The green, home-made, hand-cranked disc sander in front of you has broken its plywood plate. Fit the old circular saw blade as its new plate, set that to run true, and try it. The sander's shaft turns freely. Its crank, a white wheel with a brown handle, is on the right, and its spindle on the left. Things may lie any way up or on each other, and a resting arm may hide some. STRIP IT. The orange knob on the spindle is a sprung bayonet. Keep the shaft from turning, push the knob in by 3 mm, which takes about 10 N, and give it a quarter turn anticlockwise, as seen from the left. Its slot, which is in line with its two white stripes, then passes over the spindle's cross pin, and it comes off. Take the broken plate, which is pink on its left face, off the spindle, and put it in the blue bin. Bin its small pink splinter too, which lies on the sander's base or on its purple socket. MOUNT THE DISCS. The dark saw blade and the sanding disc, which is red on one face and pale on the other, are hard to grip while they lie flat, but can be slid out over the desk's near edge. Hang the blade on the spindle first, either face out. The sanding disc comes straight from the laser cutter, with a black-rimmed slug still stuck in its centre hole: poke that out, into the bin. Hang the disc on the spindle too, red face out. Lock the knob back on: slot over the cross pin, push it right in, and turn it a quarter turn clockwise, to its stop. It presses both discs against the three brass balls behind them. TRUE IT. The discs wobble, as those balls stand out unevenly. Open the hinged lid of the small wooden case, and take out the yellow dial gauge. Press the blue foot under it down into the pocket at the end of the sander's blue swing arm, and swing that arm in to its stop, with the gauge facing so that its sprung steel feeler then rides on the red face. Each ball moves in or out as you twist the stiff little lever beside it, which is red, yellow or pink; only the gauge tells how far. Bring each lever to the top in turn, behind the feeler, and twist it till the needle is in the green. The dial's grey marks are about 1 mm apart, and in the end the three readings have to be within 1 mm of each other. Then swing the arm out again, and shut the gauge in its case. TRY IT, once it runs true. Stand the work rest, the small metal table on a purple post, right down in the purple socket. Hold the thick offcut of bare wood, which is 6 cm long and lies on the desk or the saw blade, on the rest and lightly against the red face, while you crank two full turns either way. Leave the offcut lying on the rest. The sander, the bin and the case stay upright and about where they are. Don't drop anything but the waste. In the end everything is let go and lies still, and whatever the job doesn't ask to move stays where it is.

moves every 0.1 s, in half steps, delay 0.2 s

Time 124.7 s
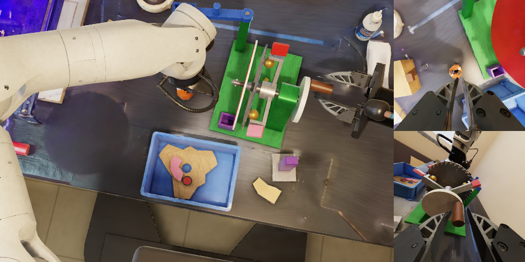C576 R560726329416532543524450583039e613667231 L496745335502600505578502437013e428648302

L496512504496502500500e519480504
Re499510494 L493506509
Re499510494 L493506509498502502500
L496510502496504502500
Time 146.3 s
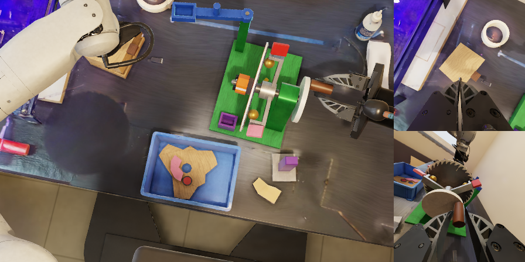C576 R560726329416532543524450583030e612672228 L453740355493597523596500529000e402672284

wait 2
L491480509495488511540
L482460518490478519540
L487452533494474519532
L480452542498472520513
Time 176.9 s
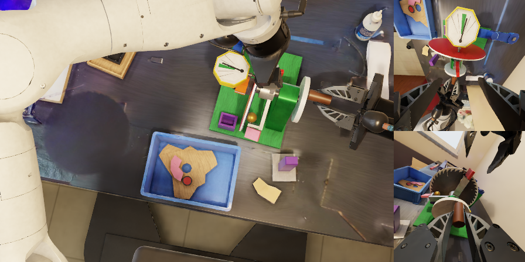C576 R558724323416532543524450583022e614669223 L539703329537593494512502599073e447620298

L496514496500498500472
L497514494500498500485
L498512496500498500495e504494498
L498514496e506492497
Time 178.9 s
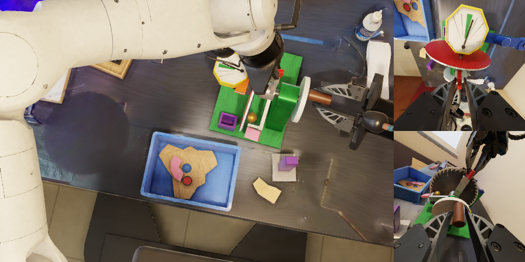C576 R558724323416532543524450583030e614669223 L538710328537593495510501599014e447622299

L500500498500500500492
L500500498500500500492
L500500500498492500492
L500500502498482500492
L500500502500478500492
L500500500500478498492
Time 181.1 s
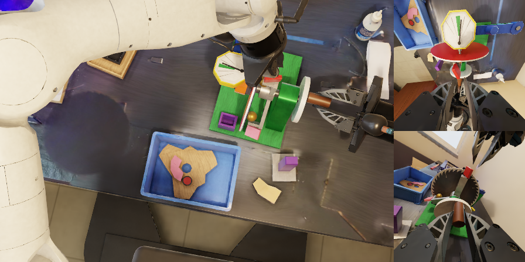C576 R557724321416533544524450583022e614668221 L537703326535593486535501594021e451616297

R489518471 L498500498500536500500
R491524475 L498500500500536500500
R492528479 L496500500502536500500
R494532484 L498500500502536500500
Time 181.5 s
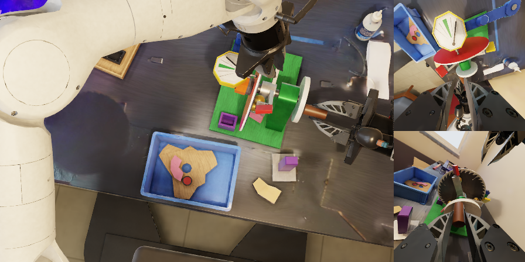C576 R556728316416533544524450583022e615667218 L537703325530592476560501580021e456619297

R495532490 L500500500500534500500
R497520494 L502500500500520500500
R498516500 L502500500500516498500
R498518502 L500498500500520498500
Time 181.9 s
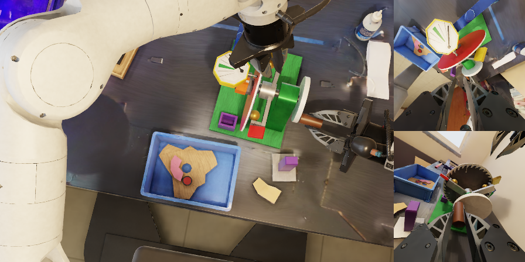C576 R555733313416533544524450583022e614668219 L536703325523593470578501562021e460621298

R498518502 L500498500500518500500
R500512502 L502498500500514500500
R500510504 L502498500500516498500
R498508504 L500498500500518498500
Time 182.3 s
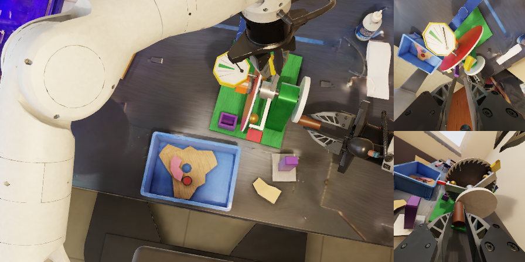C576 R555737314416533543524450584022e614670220 L535703324519593467586501551021e463623298

R498508504 L500498500500518500500e523500494
R500508504 L502500500502518500500e525498491
R500504502 L498498502502526500500
L496496500500534500500
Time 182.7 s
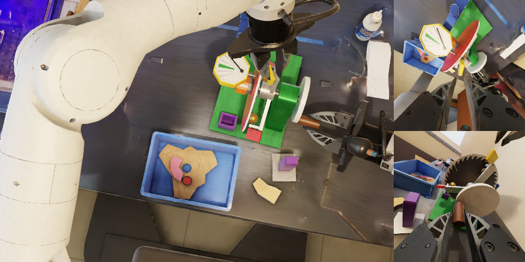C576 R555739314416533543524450584022e613672221 L535703323515592464592501539021e467625298

L502500500500520500500
L506502499
hold
hold
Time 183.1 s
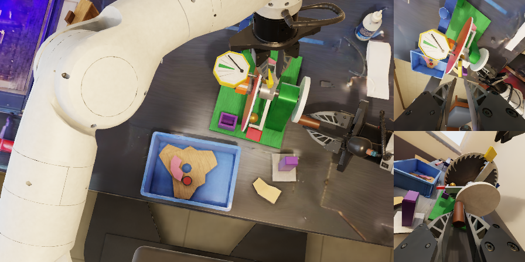C576 R555739315416533543524450584022e613672221 L534703323508592463597501523021e471627297

hold
R498500500500500500514 L500510504
R498500500500500500509 L501520506
R500500500500500500506 L500522504
L500514504
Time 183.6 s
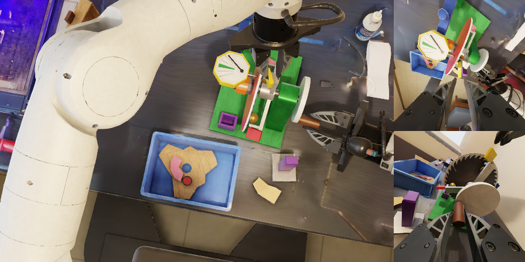C576 R555739315416533543524450583027e613672221 L535704324508593463597501522021e471628297

L500512502
L500512502e510494495
L498512500e511492493
L496510504
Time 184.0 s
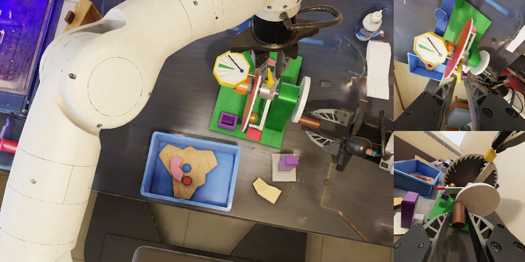C576 R555739315416532543524450583030e613672221 L535707324508592462597500523021e472629298

L500508502
L502510502
L500510502
L498506502
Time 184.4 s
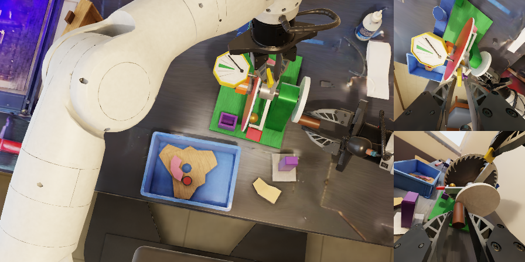C576 R555739315416532543524450583030e613672221 L535709324508592463597501522021e473629297

hold
hold
hold
L500500500500500500478
L500500500500500500478
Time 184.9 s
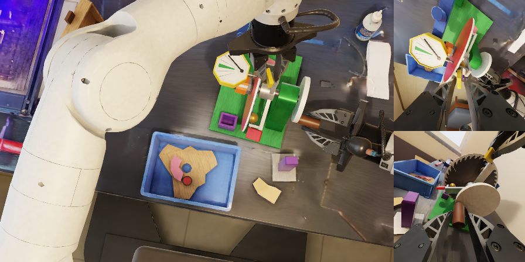C576 R555739315416532543524450583030e613672221 L535710324508592463597501523021e474629297

L500500500500500500491
L498500500500500500492
L498500500500500500492
L498500500500500500492
L500500502500484500492
L502500502500470500492
L502500502500466500492
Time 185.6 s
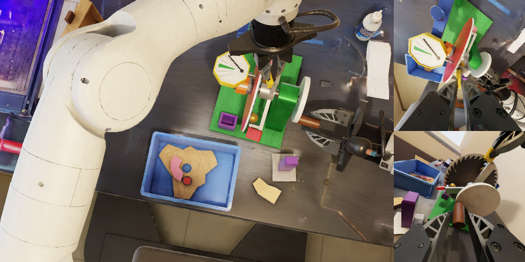C576 R555739315416532543524450583030e613672221 L535710324509592463597500525008e473629297

L502500504500466500492
L502500504500466500492
L502500504500464500492
L502500504500466500492
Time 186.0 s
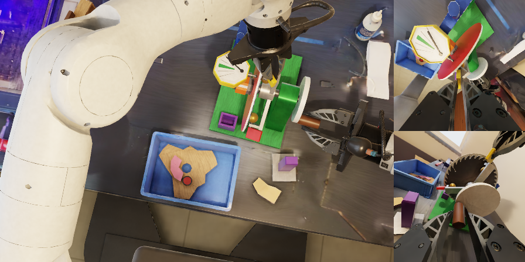C576 R555739315416532543524450583030e613672221 L536710325518592466588500548008e468624297

L502500504500466500492
L502500504500464500492
L502500504500466500492
L502500504500466500492
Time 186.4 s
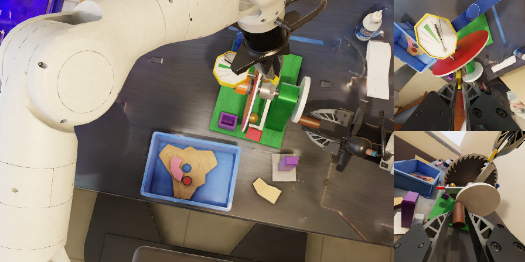C576 R555739315416532543524450583030e613672221 L537710326526592472572501570008e464620297

L502500504500466500492
L502500504500466500492
L502500504500466500492
L500500504500466500492
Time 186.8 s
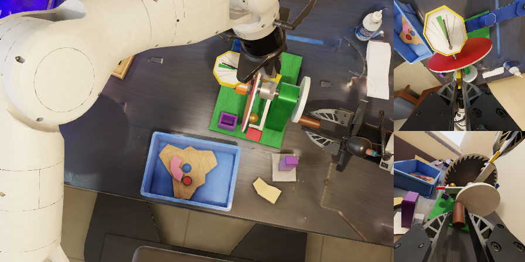C576 R555739315416532543524450583030e613672221 L538710327532592480551501586008e459617296

L500500504500466500492
L500500502500482500492
hold
hold
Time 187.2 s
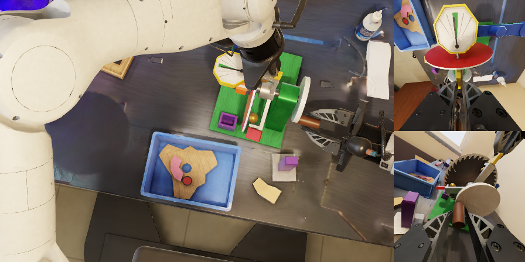C576 R555739315416532543524450583030e613672221 L538710327536592488530501595008e456614295

hold
R500500500500500500470 L500500500500498502514
R500500500500500500470 L500500500500498502514
R500500500500500500479 L502500500500500500511
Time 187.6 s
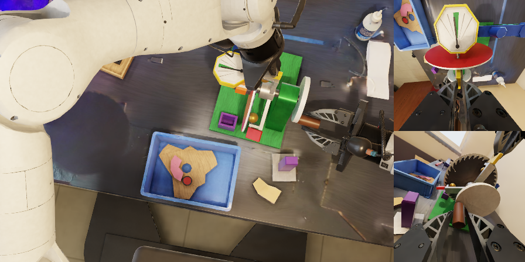C576 R555739315416532543524450583026e613672221 L538710327536592488529501596009e456614295

R502500500500500500479
R502500500500500500479
hold
R502506504
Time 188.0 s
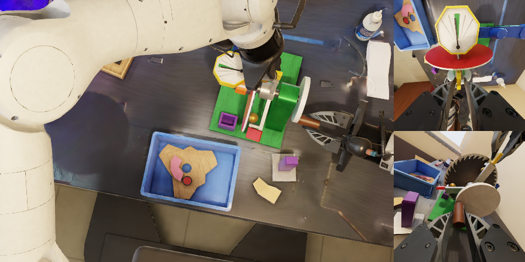C576 R555739315416532543524450583022e613672221 L538711327536593488528501596021e456614295

R505514508
R506520516 L500474500
R509524525 L500448502502498500500
R500500500500500500490 L500500500500500500500
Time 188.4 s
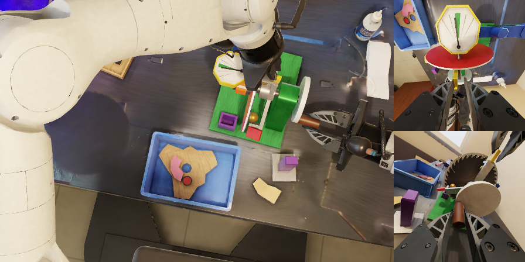C576 R555740315415532543523450583022e613673222 L538710326535593487529503596022e456614295

R500500500 L500500500
R498504500 L493500493
L500488502
R497498494e500498498
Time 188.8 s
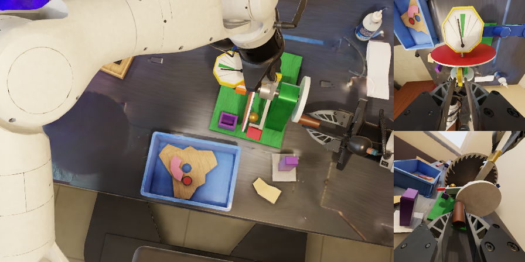C576 R555740315415531542523450583022e612674223 L537709325535593486529504596022e456613294

hold
hold
R500500498500498500514 L500496502510486499500
R500500498500498500509 L500494504518474496500
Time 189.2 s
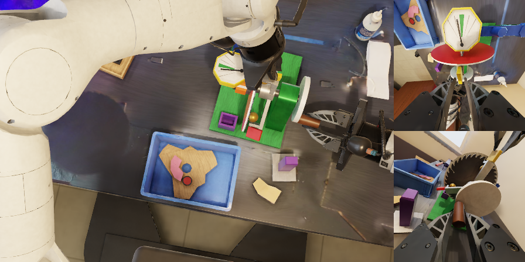C576 R555740315415531543523450583021e612673223 L537707326535593486529504596022e456613294

R500500500500498500506 L498500496510484495500
L498506496502494498500
R496498502 L500510498
R496498500 L500512498502498500500
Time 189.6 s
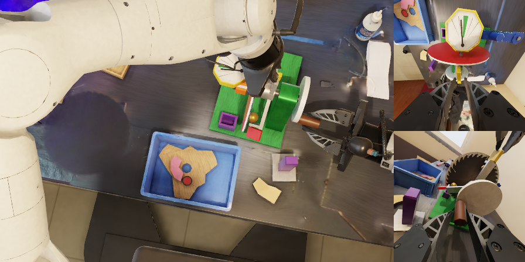C576 R556740315415532542522450584030e612674223 L537707327538593498517495598022e452610293

R496498500 L500512498
L498512496
L498508498500498500500
L498506500
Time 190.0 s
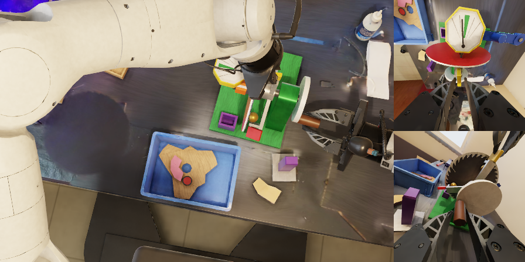C576 R556740315415532542522450584030e612674223 L538709327538592499516494599022e452610293

hold
hold
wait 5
L500500500500500500477
L500500500500500500477
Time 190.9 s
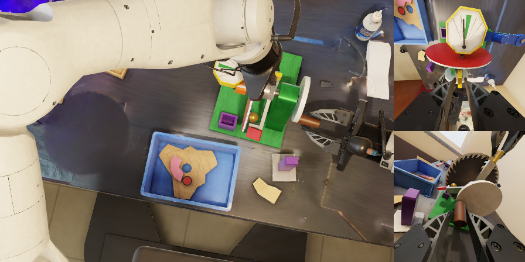C576 R555740315415531542522450584030e612674223 L537710326538592500515494599022e452611293

L500500498500500500491
L500500498500500500493
L500500500500500500492
L500500500500500500492
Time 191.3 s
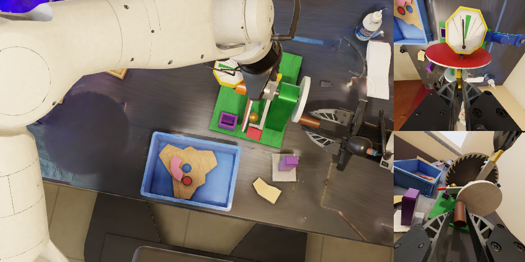C576 R555740315415531542522450584030e612674223 L537710327538592500515494599008e452611293

L500500498500512500492
L500500496500524502492
L499500494500526502492
L499500494500528502492
L500500496500516502492
hold
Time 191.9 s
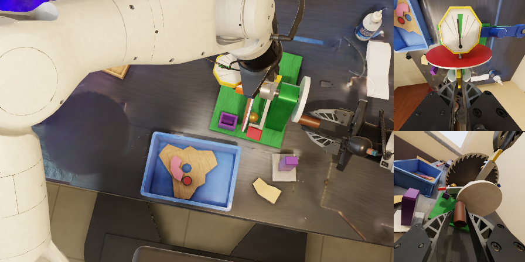C576 R555740315415531542522450584030e612674223 L537710326537593494531494595008e453611294

hold
hold
R500496498
R499492494498502498500
R502494496
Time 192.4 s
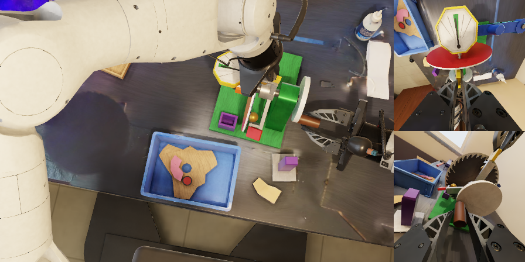C576 R555740315415531542522450584030e612673223 L537710326536593493535494594008e454611294

hold
hold
hold
hold
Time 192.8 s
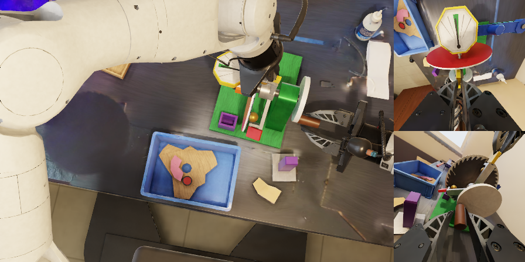C576 R555739314415532542523450584030e613672222 L537710326536593493535494594008e454611294

R502500500500500500470 L500500500500500500514
R502500500500500500470 L500500500500500500514
R500502498500500498479 L500478500500500500511
R500502498500500498479 L500454500
R500502498500500500479 L503460508500488498500
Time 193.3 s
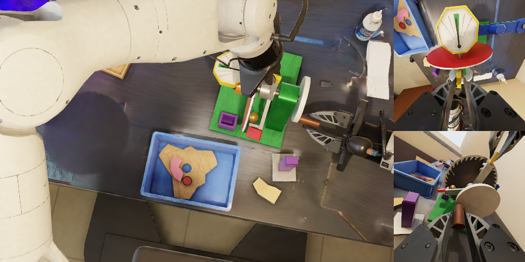C576 R555739315415532543523450584021e613672222 L537709325536593492535494594020e454611293

L503478512498474498500
R502510502 L501492510498470498500
R503516506 L503494510498470498500
R506520516 L501496510496468500500
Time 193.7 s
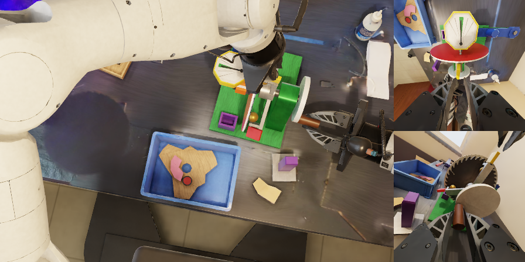C576 R555739315415532543523450583021e613673222 L537704326537593495523496597021e453608292

R508522519 L501496510496468500500
R509520525 L501494510498468498500
R509516527 L501494510498468498500
R509508527 L500496504498482500500
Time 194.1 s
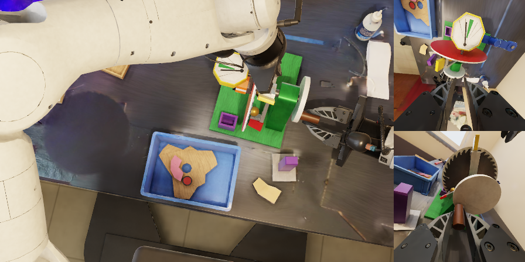C576 R556742318415532543523450583021e611676225 L538703328537593502499499600021e451608292

R509504529
R509498529e486520518
R509494527e487518513 L502498504
R506496516 L502498504
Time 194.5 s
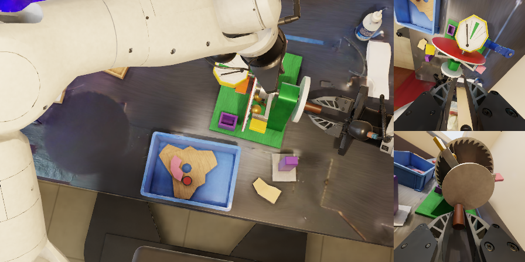C576 R558743324415532543523450583021e609678230 L538703328536593504488500599021e450608292

R505494512
R505492512
R505490514
R505492512
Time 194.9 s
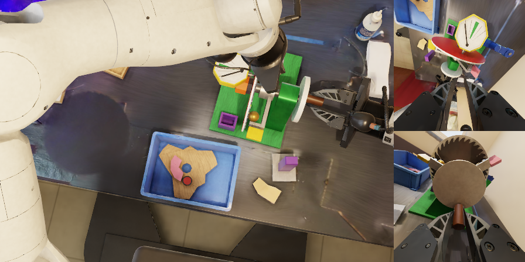C576 R559742328415532542523450584021e608680232 L538703328536593504488500599021e451608291

R503494508
R503494506
R502492504
R503490506
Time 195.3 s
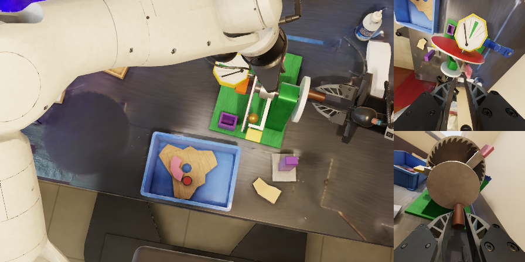C576 R559740329415532542523450584021e608680233 L538702329537593505488500599021e451608291

R503490506e496508498
R502492504e496510496 Le505492493
Le505492493
R500502496
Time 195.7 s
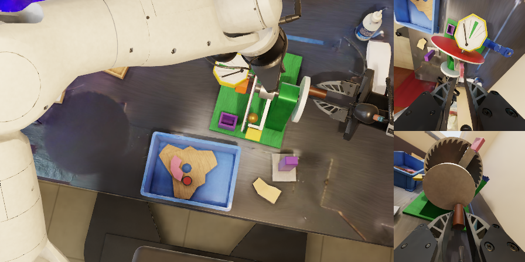C576 R560738331416532543523450584021e607681233 L538702329537593505488500599021e451608291

R500504496
R500504496
R500502496
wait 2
R500502498500498500514 L500512500498506500500
R500502498500498500509 L502522500498512500500
R502502498500500500507 L500526500498510500500
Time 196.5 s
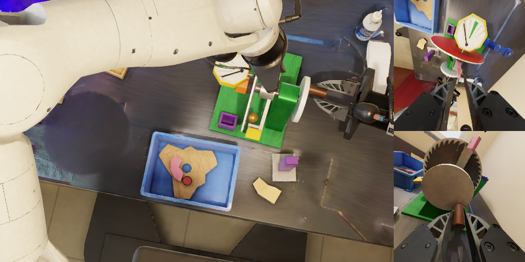C576 R560738331415532543523450583022e607681233 L538703329537593504489500599021e452607291

L500516498498506500500
L498514500
L500514500
L500514500
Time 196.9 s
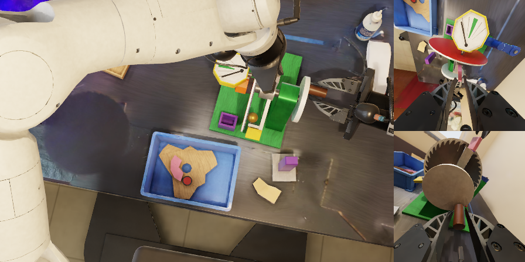C576 R560738331415532543523450583030e607681233 L538706329537593501495501600021e453609292

L500512500
L498512500
L498512502
Re496510496 L498512500500502502500
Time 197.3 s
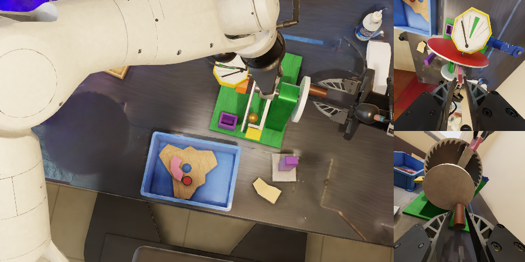C576 R560738331415532543523450584030e607681233 L538708329537593501495501600021e453610293

Re496510496 L500508500
hold
hold
hold
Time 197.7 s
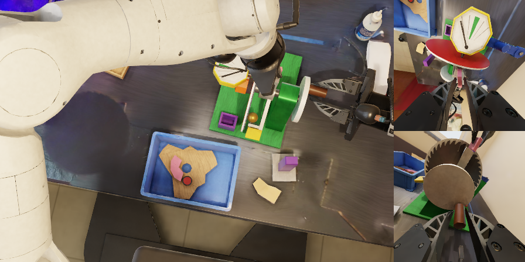C576 R560738330415532543523450583030e607682232 L538710329536593501496501600021e454611293

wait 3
L500500500500500500479
L500500500500500500479
L500500500498500500491
L500500498498500500492
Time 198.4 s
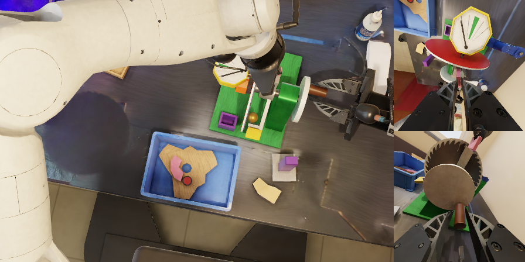C576 R560738330415532543523450583030e607682232 L538710329536593501496501600008e454611293

L500500498500500500492
L500500498500500500492
L500500496500516498492
L499500494500530498492
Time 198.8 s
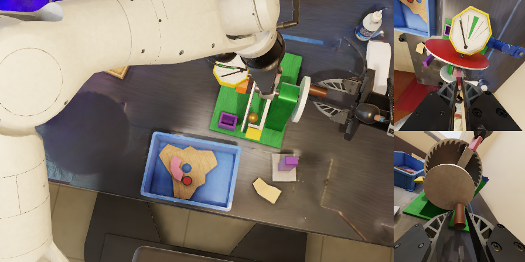C576 R560738330415532543523450583030e607682232 L538710329536593500496501600008e454612294

L497500494498534500492
L497500494498534500492
L497500494498534500492
L497500494498534500492
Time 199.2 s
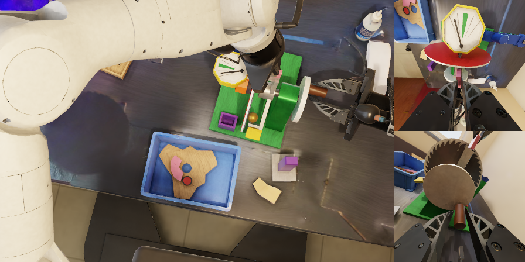C576 R560738330415532543523450583030e607682232 L538710328536593492518501598008e456613294

L497502494500532500492
L497500492500534500492
L497500494498534500492
L497500494498534500492
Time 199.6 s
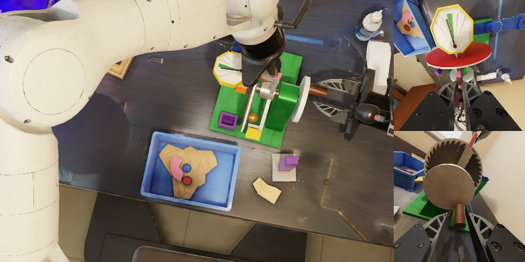C576 R560738330415532543523450583030e607682232 L538710327534593484539501592008e458614295

L498500496498520500492
hold
hold
hold
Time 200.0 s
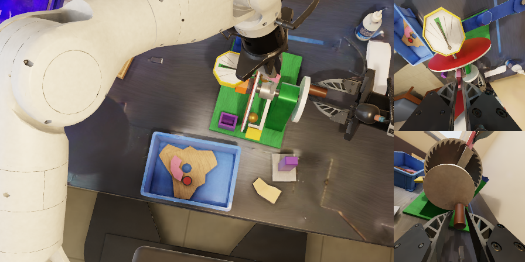C576 R560738330415532543523450583030e607682232 L537710326530593477558501581008e462617296

hold
L500500498500500500540
L500500498500500500540
L500478500502498500540
L500456502502498500540
L487460511506490503531
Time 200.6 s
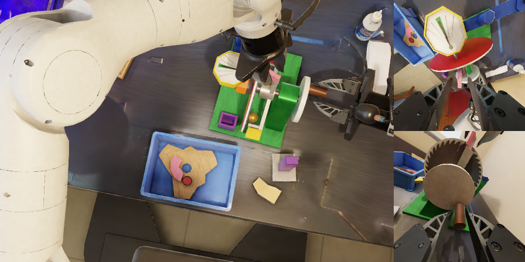C576 R560738330415532543523450583030e607682232 L537710325529593476559502581043e461617295

L474476521513480507516
L462486522517476508500
L456490521517474510500
L454492521517474512500
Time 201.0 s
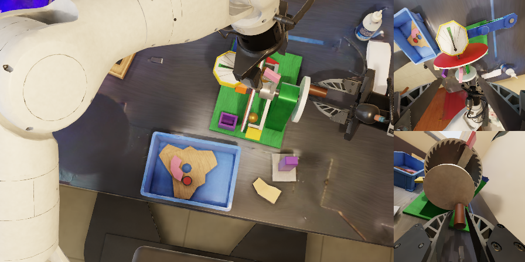C576 R560738330415532543523450583030e607682232 L533704327527595484550500586081e459611292

L456492521517474512500
L473494513505460508500
L493496507492446501500
L500498504486424499500
